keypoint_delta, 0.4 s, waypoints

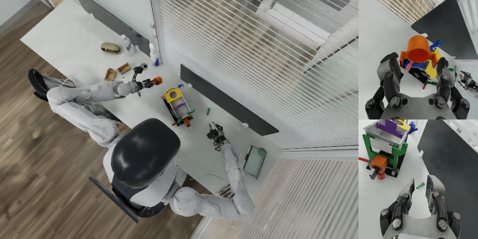R 230 1120 222, -44 19 88, 78 -40 48, 25. L -173 1083 508, 72 53 45, 68 -67 -29, 76. Camera 1312, 1 98 22, 100 -1 0

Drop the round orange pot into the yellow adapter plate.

R501500501496502497503498501 L568443503457583384542494423
